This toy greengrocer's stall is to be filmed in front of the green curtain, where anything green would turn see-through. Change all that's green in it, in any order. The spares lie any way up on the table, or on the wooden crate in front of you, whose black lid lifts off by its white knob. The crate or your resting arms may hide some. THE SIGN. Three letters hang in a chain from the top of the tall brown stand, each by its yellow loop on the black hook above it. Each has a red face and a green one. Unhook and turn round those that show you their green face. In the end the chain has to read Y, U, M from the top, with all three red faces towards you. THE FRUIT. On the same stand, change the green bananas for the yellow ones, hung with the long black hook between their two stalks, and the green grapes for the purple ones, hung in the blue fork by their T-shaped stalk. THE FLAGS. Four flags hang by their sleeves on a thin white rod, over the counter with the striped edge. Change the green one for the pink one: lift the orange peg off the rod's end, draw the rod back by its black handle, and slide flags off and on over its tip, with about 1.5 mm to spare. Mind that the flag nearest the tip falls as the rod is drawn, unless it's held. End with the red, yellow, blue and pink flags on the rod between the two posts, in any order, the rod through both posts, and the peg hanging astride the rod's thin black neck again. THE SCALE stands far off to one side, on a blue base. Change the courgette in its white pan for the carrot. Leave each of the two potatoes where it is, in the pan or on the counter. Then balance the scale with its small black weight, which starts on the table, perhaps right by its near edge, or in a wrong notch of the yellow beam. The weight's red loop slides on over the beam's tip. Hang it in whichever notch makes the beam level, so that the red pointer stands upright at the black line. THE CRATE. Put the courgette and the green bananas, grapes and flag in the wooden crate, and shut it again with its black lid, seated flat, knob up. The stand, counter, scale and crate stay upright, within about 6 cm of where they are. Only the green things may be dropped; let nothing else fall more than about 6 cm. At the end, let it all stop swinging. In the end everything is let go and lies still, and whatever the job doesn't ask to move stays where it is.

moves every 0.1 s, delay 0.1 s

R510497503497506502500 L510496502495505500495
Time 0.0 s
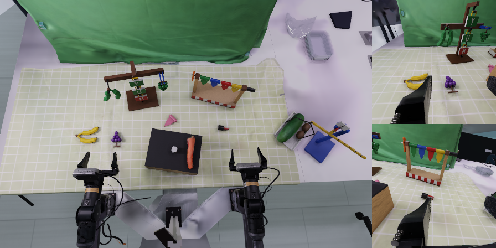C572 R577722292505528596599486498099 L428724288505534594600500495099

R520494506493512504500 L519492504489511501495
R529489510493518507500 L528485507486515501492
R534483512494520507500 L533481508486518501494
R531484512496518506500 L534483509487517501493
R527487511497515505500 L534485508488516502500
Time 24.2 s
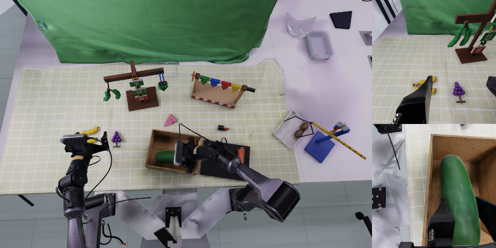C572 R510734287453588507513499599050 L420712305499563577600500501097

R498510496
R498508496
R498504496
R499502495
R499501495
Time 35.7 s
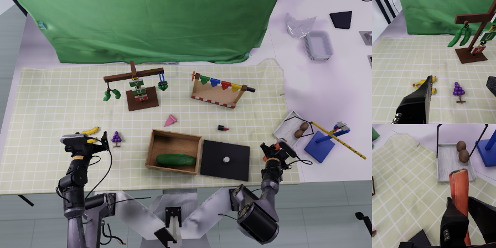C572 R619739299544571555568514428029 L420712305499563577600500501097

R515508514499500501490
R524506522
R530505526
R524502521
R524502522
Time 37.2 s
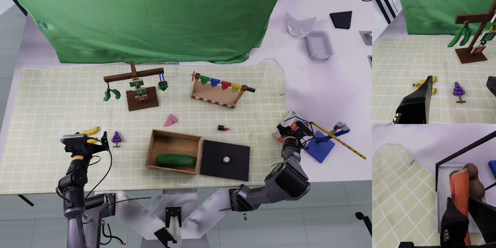C572 R643743323544571555568514428029 L420712305499563577600500501097

R504505503500500499490
R504506503
R503505502
R502506502
R501505502
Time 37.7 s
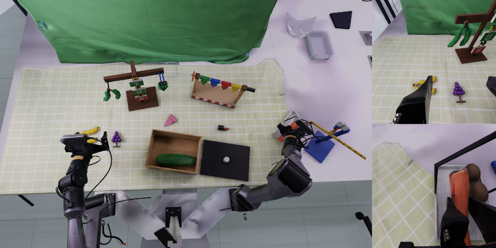C572 R645746324544571555568513428029 L420712305499563577600500501097

R500502501
R500499500501500499490
R499500500501500499516
R499500500501500500516
R498501499500500500510
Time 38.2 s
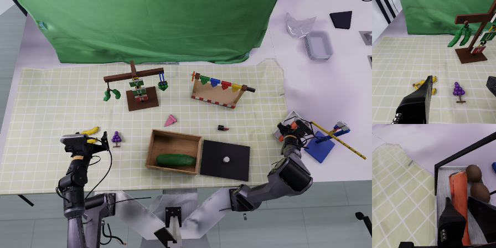C572 R645746325545570556569513428038 L420712305499563577600500501097

R498502498
R498502498
R498502498
R498502499
hold
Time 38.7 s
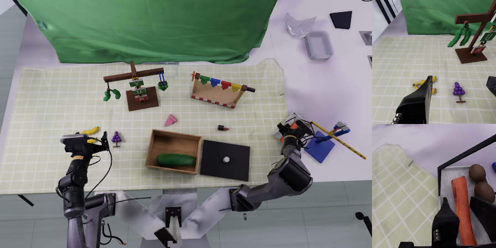C572 R645746325545570556568514428043 L420712305499563577600500501097

hold
hold
R493486492501500499500
R486472484
R484471479500505502500
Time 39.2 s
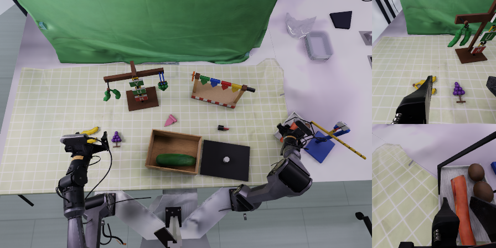C572 R644745323545569556569514429043 L420712305499563577600500501097

R487478478498509505500
R492492482496511506500
R496500487496511507500
R500502492496510506500
R503500495496511505500
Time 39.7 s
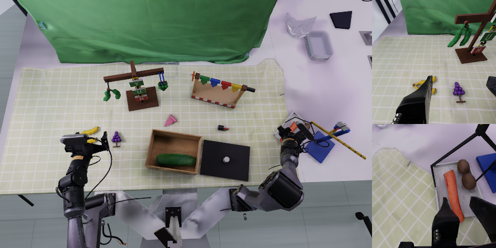C572 R640739316546574549559515421043 L420712305499563577600500501097

R502499497497515508500
R500501497496519511500
R492505497495519514500
R486508497494519516500
R478509498494517518500
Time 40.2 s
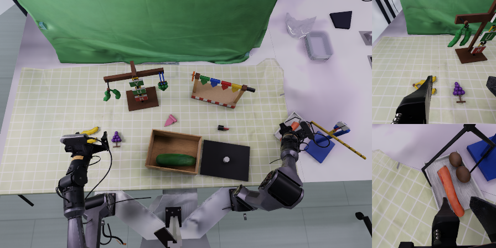C572 R639740316544584533538516409043 L420712305499563577600500501097

R473508500494516519500
R465507501493514520500
R460506502493513521500
R456505503493511522500
R455504504494509522500
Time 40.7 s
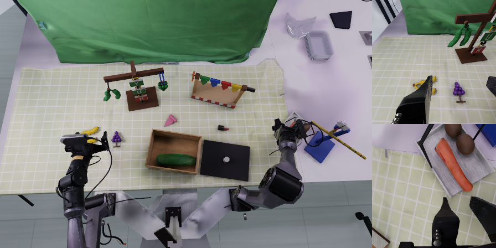C572 R627742317527594520518515403043 L420712305499563577600500501097

R466503503495507516500
R466503504495506516500
R462504505495506517500
R468503504496506515500
R465504505496506516510
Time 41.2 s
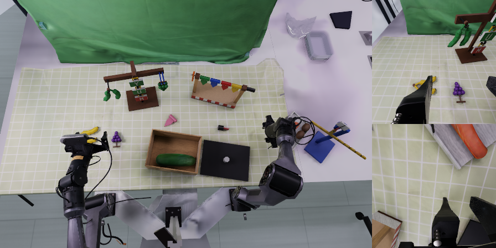C572 R613744319505599513507512401043 L420712305499563577600500501097

R462505506496506517510
R466504506497506515505
R463504507497506516507
R460503509497506518507
R465503508497505516500
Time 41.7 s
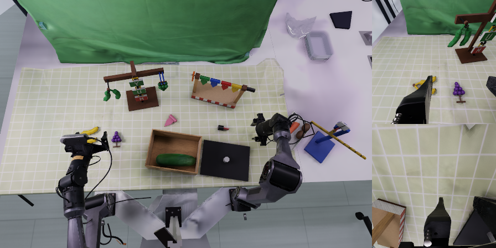C572 R600746321486598510498509400058 L420712305499563577600500501097

R462501508497505517507
R459500508497505518507
R464499507497505516500
R466497507497504515505
R469496507497504513505
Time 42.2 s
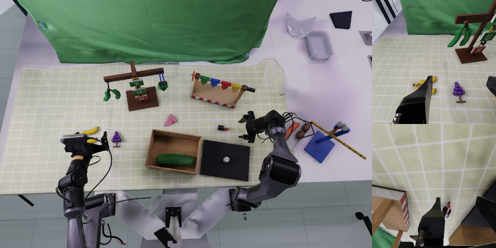C572 R586748324465593509489505401067 L420712305499563577600500501097

R471495506497503513500
R475496505497503511500
R482497503497502509500
R485496502497502507500
R487496501497502506500
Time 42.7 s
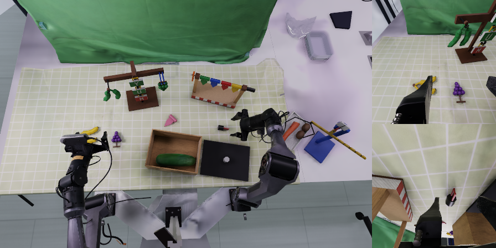C572 R577747326453588509485502401070 L420712305499563577600500501097

R487496501497501506500
R488496501498501506500
R488496502498501506500
R488496502498501506500
R489497501497501505500
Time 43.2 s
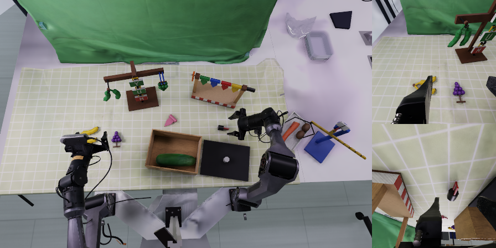C572 R573746327448585509483500401070 L420712305499563577600500501097

R492497500498500504500
R495498499498500503500
R496498498
R497499498
R497499498
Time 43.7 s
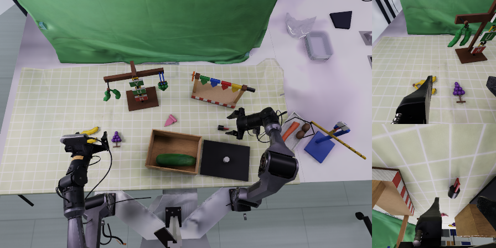C572 R571746328446584509482499402070 L420712305499563577600500501097

R498499499
hold
hold
hold
hold
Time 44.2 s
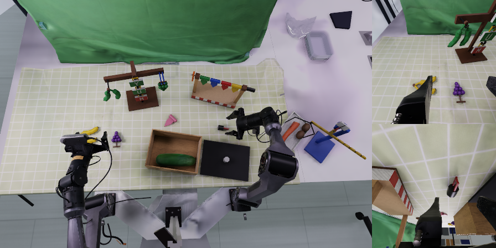C572 R571746327445583508483497402070 L420712305499563577600500501097

R492511501499501500476
R484522501497502501476
R482528502498503501487
R483528502499503500500
R488522503
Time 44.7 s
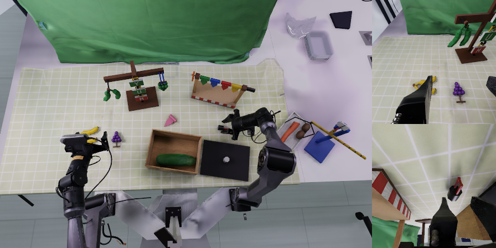C572 R566752327443582506481494402046 L420712305499563577600500501097

R492516503
R497510502
R500506501
R501504500
R501504499
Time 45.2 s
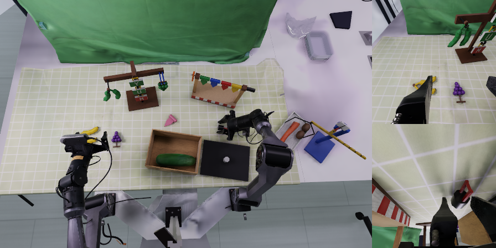C572 R563756328443582507480494402046 L420712305499563578600500501097

R501504499
R502503499
R501503499
hold
hold
hold
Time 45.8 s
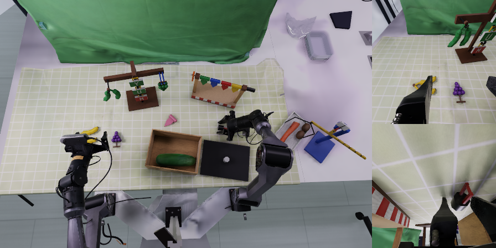C572 R563757328444583507480495402046 L420712305499563578600500501097

hold
R500500500500500500469
R500500500500500500469
R500499500500500500483
R500500500500500500492
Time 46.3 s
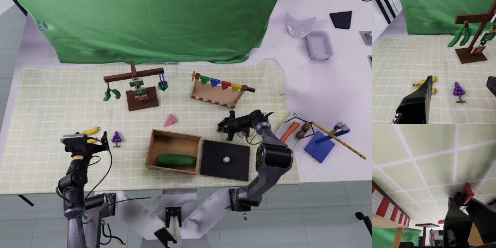C572 R563757328444583507480495402024 L420712305499563578600500501097

R500500500500500500491
R500500500500500500491
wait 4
R501483501501500500490
R502467501502501500490
R507454505507499499490
R511448509512498498490
R522449514521496494490
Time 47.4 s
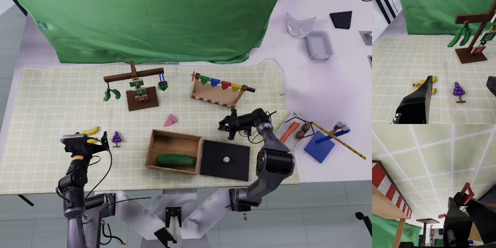C572 R564749329445583510480499402024 L420712305499563578600500501097

R531452517528494491490
R538454516531492487490
R543455516532493484490
R552461513531494482490
R560466510530494480490
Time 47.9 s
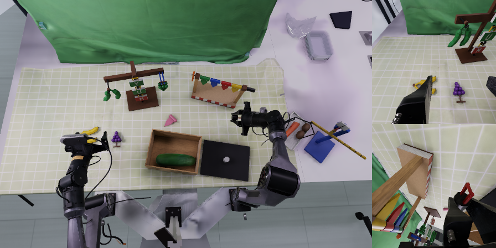C572 R576731334453581535491536407024 L420712305499563578600500501097

R571476504527494479490
R578483500524494478490
R581488491520495477490
R581491485518496476490
R579495478514497475490
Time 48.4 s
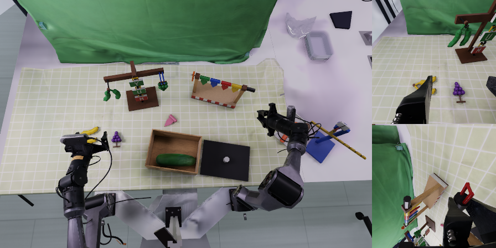C572 R605723334470575559512564424024 L420712305499563578600500501097

R577496473513498474490
R574496467510499473490
R573495462509499472490
R569495456507500472490
R567494452505500471490
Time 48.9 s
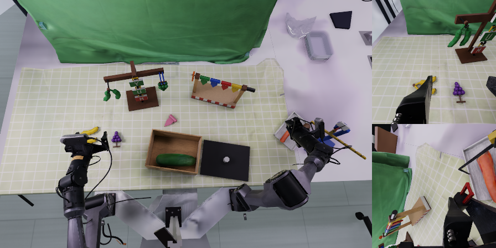C572 R635723321494571570536567435024 L420712305499563578600500501097

R562494447502501470490
R559494443500501470490
R554495438498502470490
R551495435496503471490
R548495433494503472490
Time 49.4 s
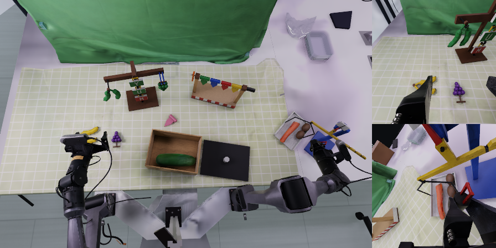C572 R661723295526565571560547435024 L420712305499563578600500501097

R547495433492503472490
R557492444490503474490
R568487456490503476490
R574480475491503480490
R573476489493503482490
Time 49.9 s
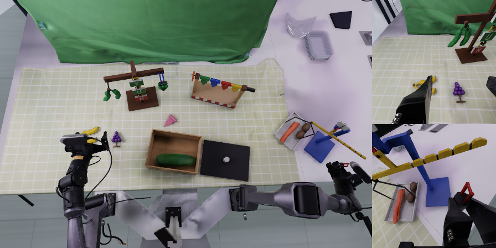C572 R681723276547562563568521430024 L420712305499563578600500501097

R560474497495502485490
R547473502496501487490
R527479502498501491490
R514485501499501495490
R506490500
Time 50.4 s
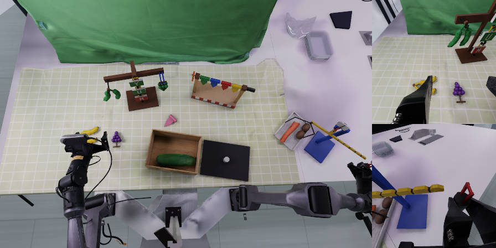C572 R701717276558557558568505427024 L420712305499563578600500501097

R504491499
R504491499
R504491499
R503492499
R502495499
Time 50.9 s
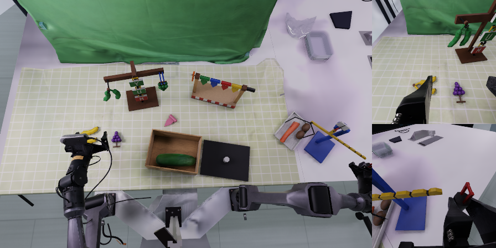C572 R702716276559556558568504427024 L420712305499563578600500501097

R501497499
R500498500
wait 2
R496498504500499499490
R493497507
R493497506
R493497508
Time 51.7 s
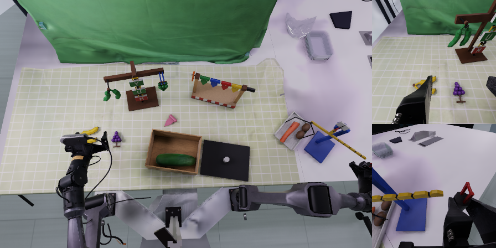C572 R701715276559556558569504427024 L420712305499563578600500501097

R493498508500499499490
R492498508501498499490
R492499507
R492499507
R492499508
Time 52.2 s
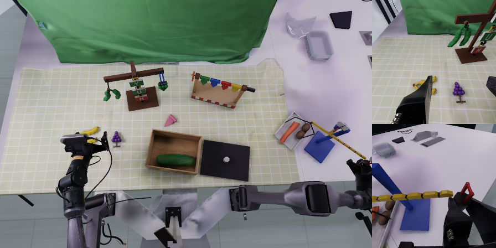C572 R699715279558556559570504428024 L420712305499563578600500501097

R494499507
R496499504
R498499502
R498499501
R498499501
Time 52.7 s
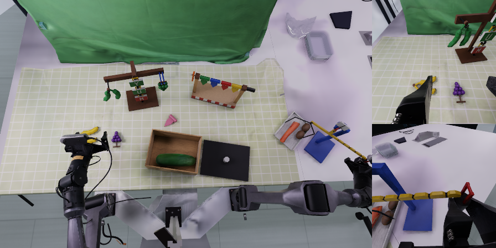C572 R697715280558556560570504429024 L420712305499563578600500501097

R498499501
R498499501
hold
hold
hold
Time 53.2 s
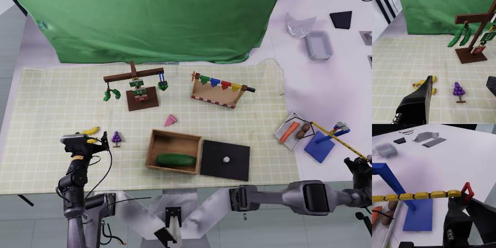C572 R697715280558555560570503429024 L420712305499563578600500501097

hold
R498499502
R496499504
R495499505
R494500505
R494502505
R495503504
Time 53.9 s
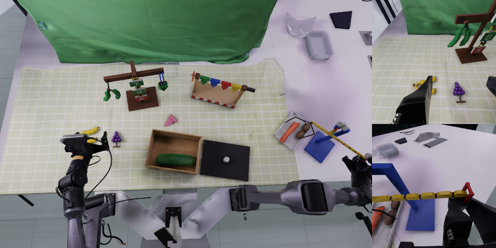C572 R695715282558555560570503429024 L420712305499563578600500501097

R497502503
hold
hold
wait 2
R495500505499500500490
R490500509
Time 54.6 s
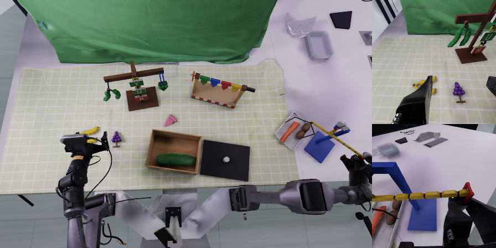C572 R694715283558555560570503429024 L420712305499563578600500501097

R488499511
R492499508
R494501506
R495503505
R495503505
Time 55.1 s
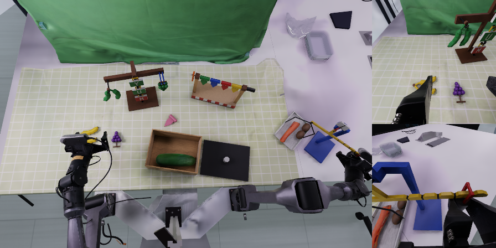C572 R690715287558555559570503429024 L420712305499563578600500501097

R494503506
R494503506
R494503506
R497502503
R499501501
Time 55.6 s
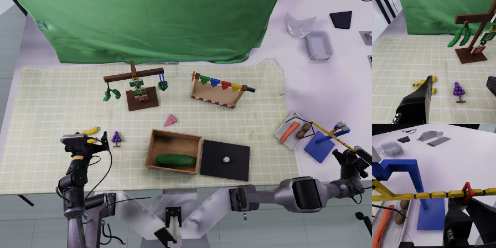C572 R687716289558556559570503429024 L420712305499563578600500501097

hold
hold
R500506500
R499510500500501501490
R499512500
R499510500
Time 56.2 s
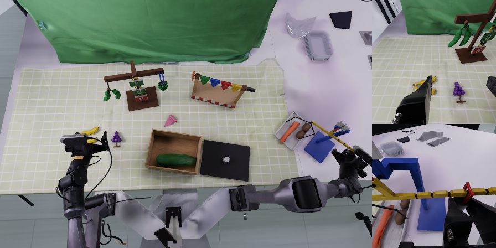C572 R687717290559555559570502428024 L420712305499563578600500501097

R499511500
R499513501
R499515501
R498516501
R499514501
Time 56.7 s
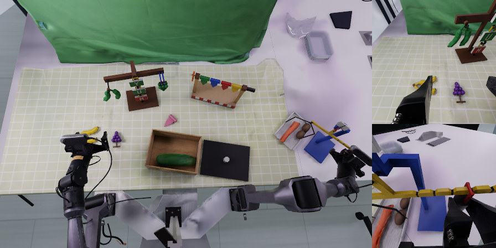C572 R687719290560554559569502428024 L420712305499563578600500501097

R499513500
R499512500500500503527
R499511500500500503527
R499511500500500503517
R499511500
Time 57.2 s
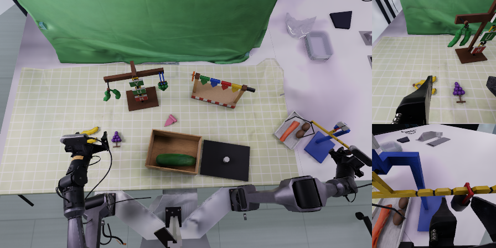C572 R687719290560554559569502428048 L420712305499563578600500501097

R499509500
R500506500
R500502500
hold
hold
